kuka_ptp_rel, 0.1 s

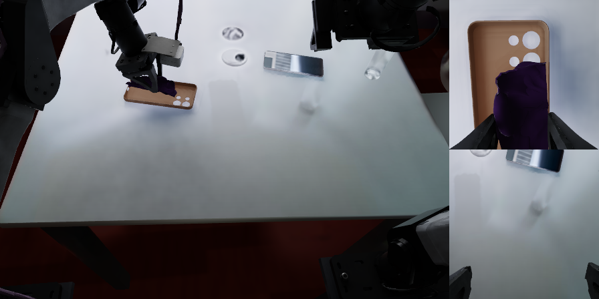R joints 19 76 78 -65 9 16, 299 -239 263, 47 -1 -88, -1 -100 1, 88. L joints -21 151 138 -78 20 83, 449 78 52, -13 -32 -94, -97 24 5, 37. Camera -88 3 566, 55 -10 -83, -10 -99 5

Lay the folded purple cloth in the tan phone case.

R: GRIP(89.6)
L: PTP_REL {A1 0.00, A2 0.42, A3 0.73, A4 -0.17, A5 -0.02, A6 -0.22}
L: GRIP(34.3)
